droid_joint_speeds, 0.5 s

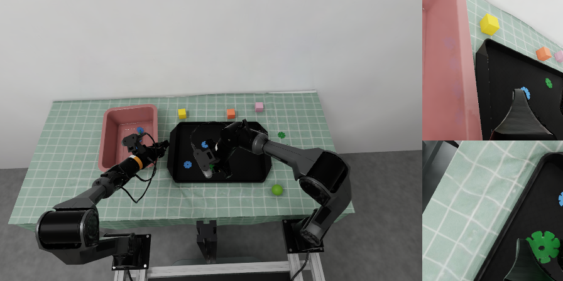R joints 42 102 -72 17 55 -80, 233 -1 134, -2 29 -96, 91 40 11, 31. L joints -2 81 -25 55 -32 -79, 331 178 144, 72 -50 -49, -12 -78 62, 36. Camera -111 20 932, 49 -3 -87, -8 -100 -1

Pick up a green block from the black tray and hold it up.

[0.00, 0.00, 0.00, 0.00, 0.00, 0.00, 0.75, -0.41, 0.14, 0.35, -0.12, -0.64, -0.44, 0.83]
